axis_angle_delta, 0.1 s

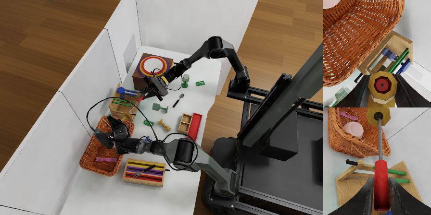R 490 -18 155, 57 78 -26, 66 -25 71, 15. L 542 175 171, 42 -64 -64, 67 -26 70, 28. Camera 206 568 1107, 15 -50 -85, -96 -29 0

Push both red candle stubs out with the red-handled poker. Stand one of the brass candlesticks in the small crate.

right position: 0.2 -0.1 -0.3; rotation: -0.38 0.68 -0.62 0.9; gripper: 0.0
left position: 0.1 0.2 0.0; rotation: 0.51 -0.10 0.85 0.6; gripper: 0.0
